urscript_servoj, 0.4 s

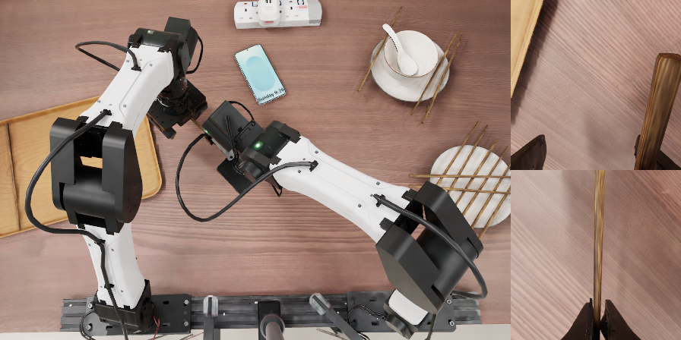R joints 48 105 76 -43 2 3, 275 52 88, 23 21 -95, 69 -72 1, 4. L joints -14 121 96 -71 -1 -55, 374 177 64, -10 5 -99, 69 -72 -10, 58. Camera 16 18 889, 30 1 -95, -1 -100 -1
servoj([0.8428, 1.8299, 1.3269, -0.7483, 0.0271, 0.0494]) # right
rq_move(245) # right
servoj([-0.2373, 2.1145, 1.6690, -1.2331, -0.0202, -0.9624]) # left
rq_move(102) # left

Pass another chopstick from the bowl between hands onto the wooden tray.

servoj([0.8478, 1.8306, 1.3440, -0.7489, 0.0164, 0.0529]) # right
rq_move(255) # right
servoj([-0.2447, 2.0573, 1.6888, -1.2329, 0.0109, -0.9760]) # left
rq_move(101) # left
